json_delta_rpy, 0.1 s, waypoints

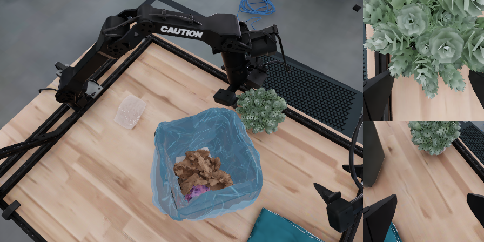R 153 -271 194, 31 60 -74, 89 -45 0, 79. L 289 1 83, -2 -42 -91, -100 6 -1, 79. Camera -110 -60 710, 33 25 -91, 57 -82 -1

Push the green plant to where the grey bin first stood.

{"right": {"position": {"x": 0.6, "y": -0.9, "z": -0.6}, "rotation": {"roll": 0.0, "pitch": 0.2, "yaw": -0.3}, "grip": 1.00}, "left": {"position": {"x": -1.6, "y": -21.3, "z": 0.8}, "rotation": {"roll": -3.3, "pitch": 0.3, "yaw": -0.2}, "grip": 1.00}}
